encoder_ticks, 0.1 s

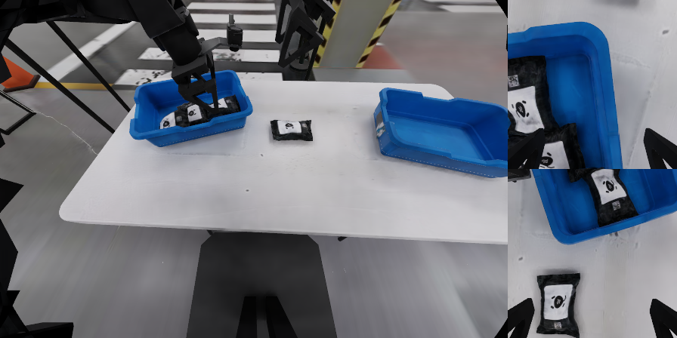R joints -108 28 100 -81 -101 38 61, 590 -33 198, 7 45 -89, 100 0 7, 92. L joints 110 -41 -111 102 97 -22 -63, 533 125 123, 8 -25 -97, -98 -18 -3, 79. Torso joints 171. Base. Camera 216 28 331, 50 0 -87, 0 -100 0
824,2366,3187,1127,900,2481,2745,92,3301,1585,781,3206,3155,1801,1333,79,171,0,0,2048

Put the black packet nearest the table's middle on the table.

830,2312,3181,1172,906,2496,2744,92,3301,1539,781,3209,3143,1773,1342,80,171,0,0,2048
